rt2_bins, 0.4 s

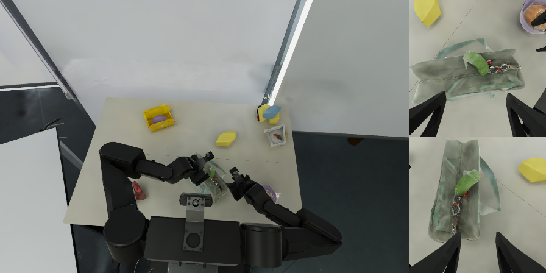R 281 -134 216, 51 49 -71, 69 -72 0, 39. L 309 -5 248, 27 -42 -87, -83 -56 1, 69. Camera -92 -28 1243, 50 2 -86, 7 -100 1

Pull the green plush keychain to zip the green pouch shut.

0 127 128 129 128 128 127 154 128 128 128 128 128 128 77
